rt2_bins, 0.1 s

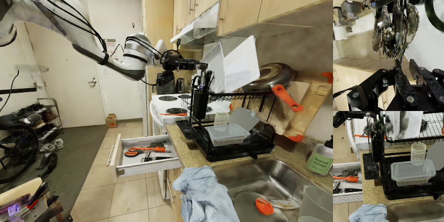R 708 -265 422, 25 -96 -15, 96 23 14, 22. Camera 203 -505 432, 71 61 -35, 66 -75 1

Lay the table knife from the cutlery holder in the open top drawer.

0 128 128 128 128 128 128 255
